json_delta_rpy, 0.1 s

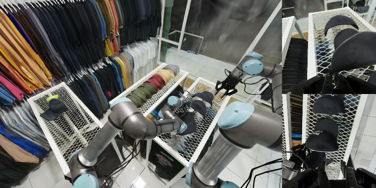R 566 -469 301, -13 29 -95, -49 -85 -19, 41. L 650 -276 66, 46 -47 -75, -78 -62 -9, 8. Camera -61 62 955, 69 4 -72, 4 -100 -2

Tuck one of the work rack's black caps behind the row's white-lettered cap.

{"right": {"grip": 0.46}, "left": {"position": {"x": 6.3, "y": -5.7, "z": -6.8}, "rotation": {"roll": 0.2, "pitch": -0.2, "yaw": -0.1}, "grip": 0.00}}
